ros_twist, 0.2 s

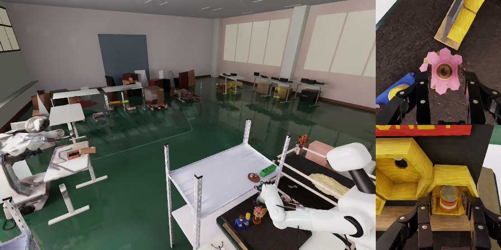R 574 -131 82, 90 23 -37, 25 -97 0, 38. L 520 89 191, 31 -36 -88, -73 -68 1, 35. Camera -117 1122 1421, 79 -45 -42, -49 -87 0

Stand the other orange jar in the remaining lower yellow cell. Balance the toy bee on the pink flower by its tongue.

right_twist: {linear: {x: -0.094, y: -0.026, z: 0.000}, angular: {x: 0.00, y: 0.00, z: 0.00}}
right_gripper: {position: 0.038}
left_twist: {linear: {x: -0.031, y: 0.038, z: 0.078}, angular: {x: 0.00, y: 0.00, z: 0.00}}
left_gripper: {position: 0.035}
